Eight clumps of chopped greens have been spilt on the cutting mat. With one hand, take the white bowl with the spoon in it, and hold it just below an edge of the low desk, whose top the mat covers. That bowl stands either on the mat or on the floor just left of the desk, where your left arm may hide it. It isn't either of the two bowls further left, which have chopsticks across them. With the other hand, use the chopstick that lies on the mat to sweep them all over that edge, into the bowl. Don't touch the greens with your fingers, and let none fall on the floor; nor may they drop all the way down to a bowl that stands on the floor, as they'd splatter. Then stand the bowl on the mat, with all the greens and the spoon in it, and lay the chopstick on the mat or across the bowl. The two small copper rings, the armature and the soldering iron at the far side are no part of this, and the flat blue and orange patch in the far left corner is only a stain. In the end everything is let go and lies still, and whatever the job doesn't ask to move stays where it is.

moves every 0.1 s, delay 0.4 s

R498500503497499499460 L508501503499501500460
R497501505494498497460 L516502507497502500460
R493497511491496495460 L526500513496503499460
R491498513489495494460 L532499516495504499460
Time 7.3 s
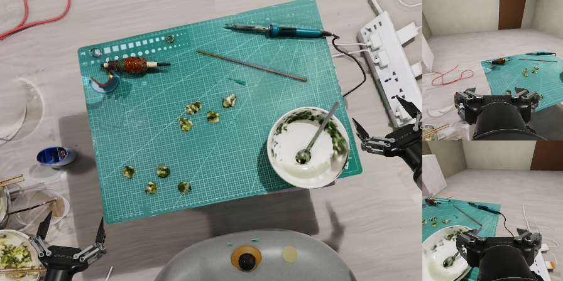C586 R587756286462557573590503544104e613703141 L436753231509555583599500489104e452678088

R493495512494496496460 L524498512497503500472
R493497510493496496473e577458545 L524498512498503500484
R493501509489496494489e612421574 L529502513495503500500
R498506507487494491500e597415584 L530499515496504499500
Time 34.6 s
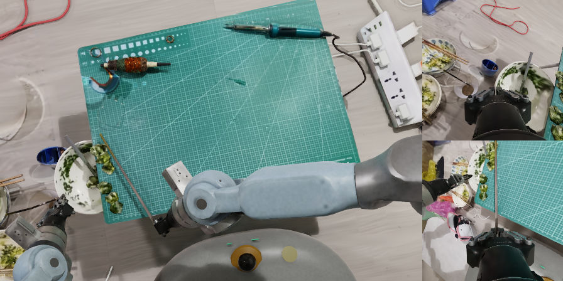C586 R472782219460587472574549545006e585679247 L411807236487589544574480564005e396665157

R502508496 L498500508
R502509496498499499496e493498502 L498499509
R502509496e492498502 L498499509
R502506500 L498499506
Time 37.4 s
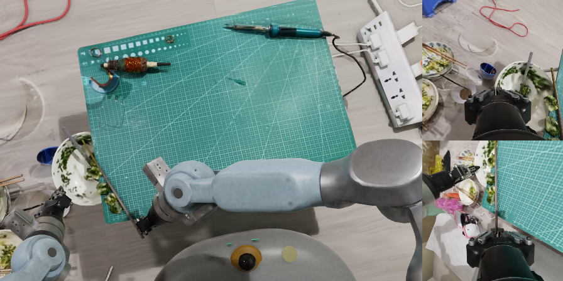C586 R460787216457582462570557543006e572681245 L410806240486589544574480564005e397666159

R485500499498500503496 L506501477
R486502501498501502496 L505501484
R485500500498500502496 L503501488
R488495500 L502500493e500500493
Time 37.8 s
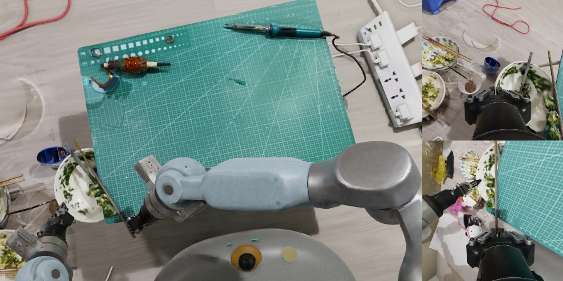C586 R455787215455580460569559542006e568682244 L412806230486589544574480564005e396663155

R490491499498502502496 L501500495e500500493
R493492500 L501500496
R497493499 L500500496
R499492500 L500500497
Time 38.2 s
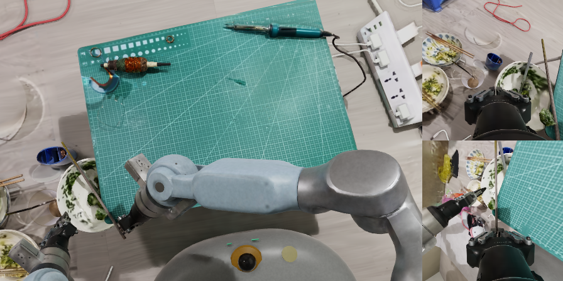C586 R450788215454578458566562543006e565685241 L413807225486589544574480564005e395662153

R499491502500502501496 L500500497
R499492504e501488511
R499492502e499485512
R501495503
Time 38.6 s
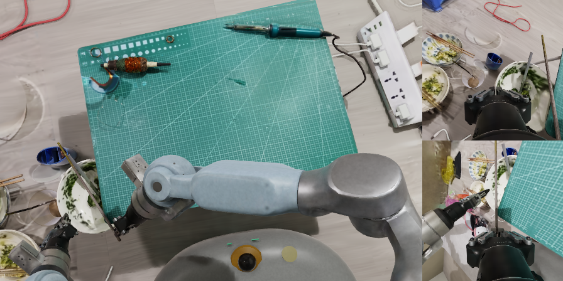C586 R448785214453577457566563541006e565687240 L413807224486589544574480564005e395663152

R499497500
hold
hold
hold
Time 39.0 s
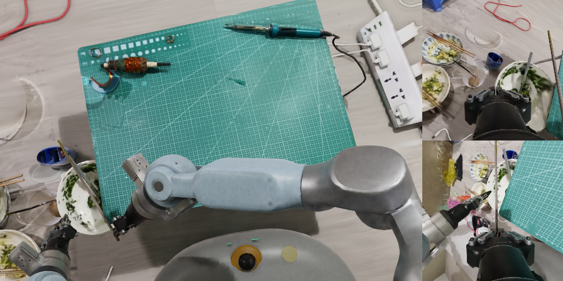C586 R448782215451576458566564539006e566683243 L413807224486589544574480564005e395662151

R513500507503503496496 L491500500
R526500512505505491496 L482500499
R529498513505505490496 L468501497
R526497511504505491496 L461500497
R519498507503504494496 L468500497
R522498509504504494496 L469493498
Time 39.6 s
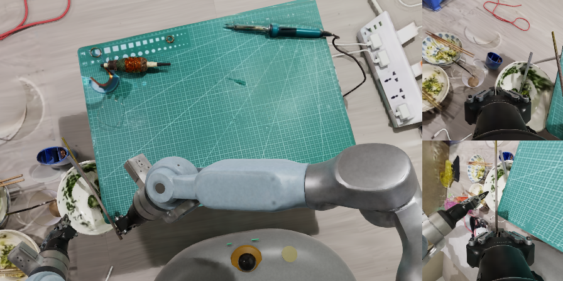C586 R450782216453578460568561539006e567683244 L413806224487589544574479564005e395662151

R528498512504505491496 L469487500
R521499509503504493496 L473488501
R517499507503503495496 L486479504
R522500508503504493496e512504498 L500470504
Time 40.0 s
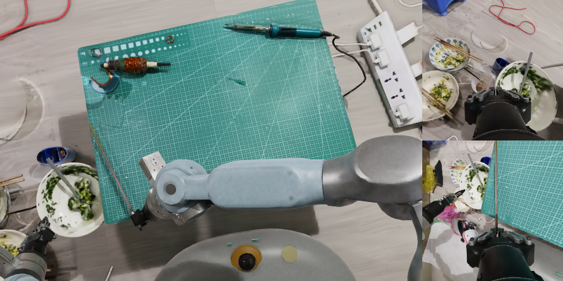C586 R461782221461587468579549537006e573680247 L401807222487589544574480564005e394659150

R523500511504505492496e512506496 L500467506
R520498509503505493496 L501466507
R523498508503505493496 L502465506
R522499511504505493496 L501467506
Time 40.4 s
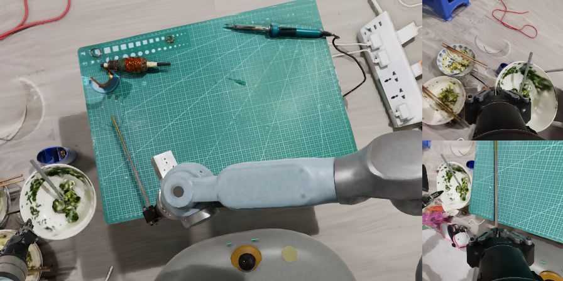C586 R472782225471593476587536534006e578678248 L393800222486589543574480564005e392652148

R522500511503503494496e510505496 L503467507
R525501511503502493496e512507494 L507466507
R522502510502503494496 L507468509
R518502509501502496496 L519480511
